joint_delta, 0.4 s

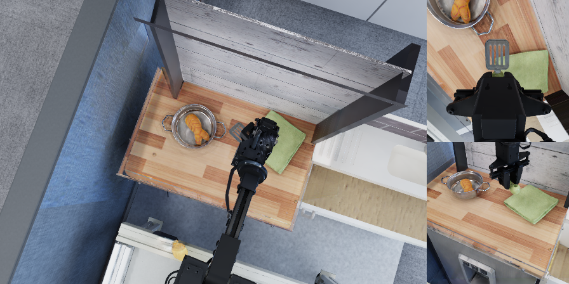R joints -2 14 14 4 60 -66, 334 -7 84, 0 0 -100, 88 -47 0, 17. Camera 224 48 898, 11 3 -99, 33 -94 0

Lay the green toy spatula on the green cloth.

R404617430501463418483
